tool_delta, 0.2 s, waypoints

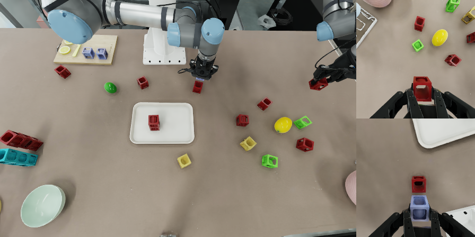R 156 622 548, 7 97 25, -96 0 27, 46. L 695 543 447, 1 100 0, -98 1 18, 45. Camera 700, 4 91 41, 100 -5 0

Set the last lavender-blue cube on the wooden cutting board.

R499500493500500500460 L500500500500500500460
